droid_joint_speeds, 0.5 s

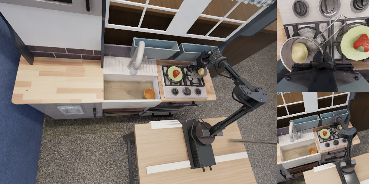R joints -3 19 5 -2 62 1, 360 -30 81, 1 -5 -100, 8 100 -5, 5. Camera 0 499 700, 32 -26 -91, -9 -96 25

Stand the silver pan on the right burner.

[0.02, 0.08, 0.04, -0.02, -0.14, 0.00, 1.00]
